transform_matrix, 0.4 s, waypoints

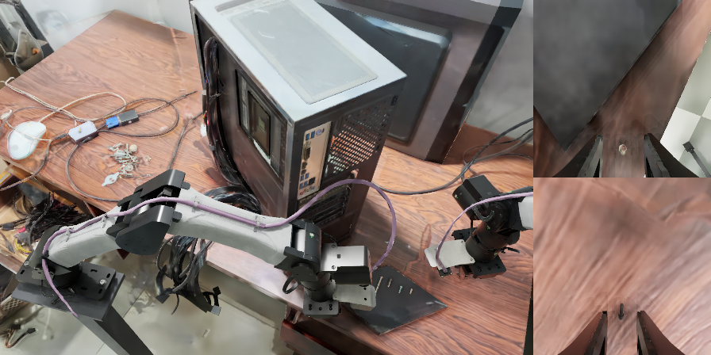R 212 -346 22, -1 0 -100, 92 38 -1, 18. L 70 -75 21, 4 -29 -96, -99 -12 0, 26. Camera -244 -18 827, 60 14 -79, 23 -97 0
right matrix: -0.383 0.924 -0.011 0.212 0.924 0.383 -0.002 -0.346 0.003 -0.010 -1.000 0.022; gripper: 0.018
left matrix: 0.117 -0.992 0.037 0.070 -0.950 -0.122 -0.286 -0.075 0.288 -0.002 -0.958 0.021; gripper: 0.026

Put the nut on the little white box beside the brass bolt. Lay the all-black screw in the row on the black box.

right matrix: -0.368 0.930 -0.010 0.212 0.930 0.368 -0.001 -0.346 0.003 -0.010 -1.000 0.019
left matrix: 0.117 -0.993 0.030 0.069 -0.958 -0.121 -0.261 -0.067 0.263 0.002 -0.965 0.020; gripper: 0.025
